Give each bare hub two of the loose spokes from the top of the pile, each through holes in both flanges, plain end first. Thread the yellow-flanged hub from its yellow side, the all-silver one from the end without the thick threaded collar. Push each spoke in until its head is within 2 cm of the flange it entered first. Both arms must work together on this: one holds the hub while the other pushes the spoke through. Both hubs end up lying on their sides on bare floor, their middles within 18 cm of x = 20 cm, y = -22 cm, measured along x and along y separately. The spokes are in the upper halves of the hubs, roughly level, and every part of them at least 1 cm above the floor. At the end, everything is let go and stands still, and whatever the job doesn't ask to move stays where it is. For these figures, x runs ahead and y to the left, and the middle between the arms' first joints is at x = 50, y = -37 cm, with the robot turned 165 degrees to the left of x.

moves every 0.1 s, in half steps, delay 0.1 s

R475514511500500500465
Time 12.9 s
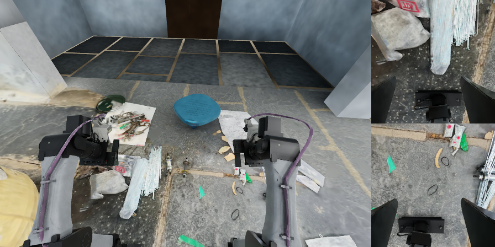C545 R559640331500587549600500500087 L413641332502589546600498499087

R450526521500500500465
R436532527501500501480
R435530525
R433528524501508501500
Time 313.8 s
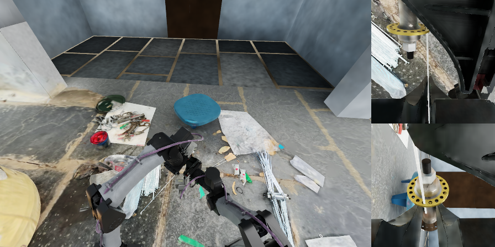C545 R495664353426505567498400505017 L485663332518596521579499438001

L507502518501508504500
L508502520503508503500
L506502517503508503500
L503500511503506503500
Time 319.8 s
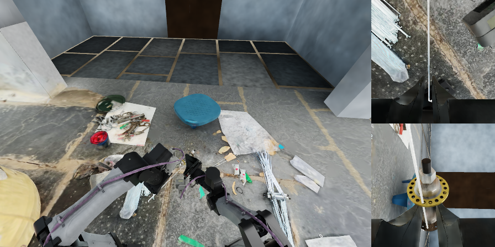C545 R495664353426505567498400505017 L466662312521595523576500435009

L445508431497500497500
L445510431
L449524435496500496491
L455538440497500497491
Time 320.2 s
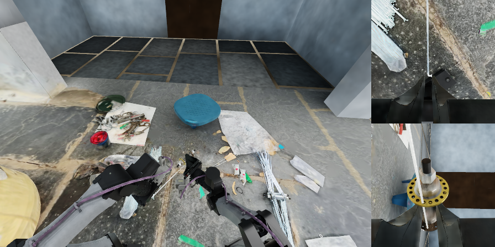C545 R495664353426505567498400505017 L457662303522595523575499434005

L466538455
L479540470
L487544479
L489542480
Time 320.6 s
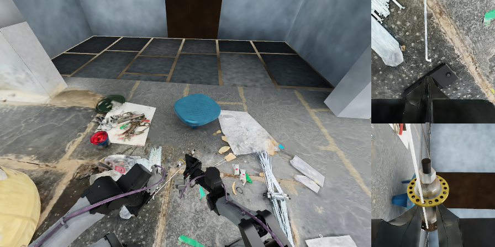C545 R495664353426505567498400505017 L452667297523595523575498434000

L497530492
L507520501
L510518504
L507518501
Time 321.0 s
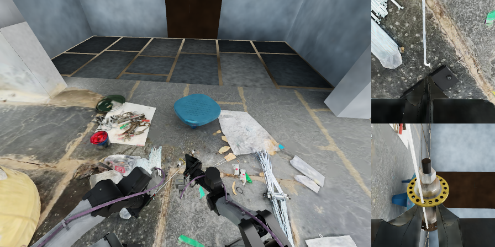C545 R495664353426505567498400505017 L453670297523594524575498434000

L506516500
L507514501
L511512506
L513510507
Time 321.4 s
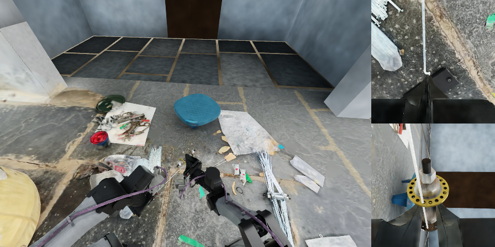C545 R495664353426505567498400505017 L454671298523595523575498434000

L508508503
L506504500
L504502499
L504502499
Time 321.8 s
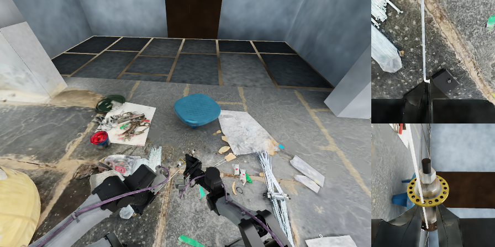C545 R495664353426505567498400505017 L455672299522595522575498434000

L504502499
L504502499
hold
hold
L500502497
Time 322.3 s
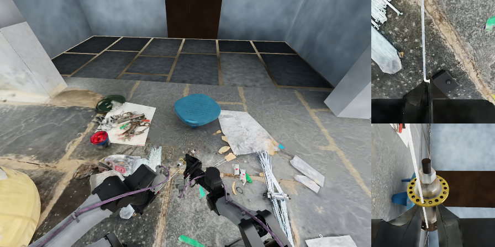C545 R495664353427505568498400505017 L455672299523595522575497434000

L499502496
L497502497
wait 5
L497502497
hold
hold
